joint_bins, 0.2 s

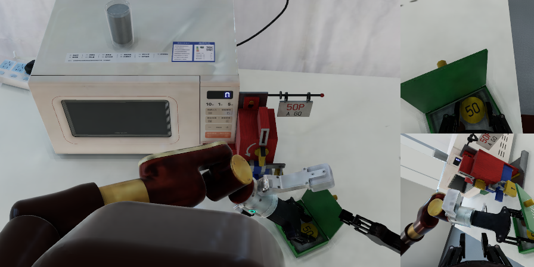R joints -24 59 8 -97 96 38 43, 397 -259 174, 54 83 -12, 31 -33 -89, 26. L joints -67 2 91 -58 -48 26 -29, 451 -217 23, 5 -70 -71, -100 -8 0, 41. Camera -46 -22 939, 63 5 -78, 8 -100 0

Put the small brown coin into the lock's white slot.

128 128 128 128 128 128 128 93 128 128 128 128 128 129 129 202
